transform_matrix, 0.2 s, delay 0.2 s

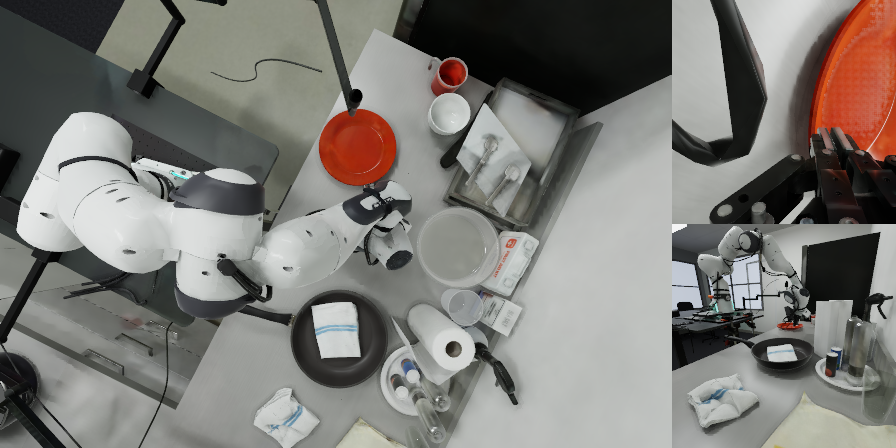R 474 309 68, -41 49 -77, -51 58 64, 6. Camera 454 127 1080, -2 3 -100, 89 46 0
matrix: -0.757 -0.505 -0.415 0.474 -0.654 0.578 0.489 0.309 -0.007 0.641 -0.767 0.068; gripper: 0.006

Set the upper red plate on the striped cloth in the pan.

matrix: -0.759 -0.502 -0.415 0.472 -0.651 0.579 0.491 0.311 -0.007 0.643 -0.766 0.051; gripper: 0.007
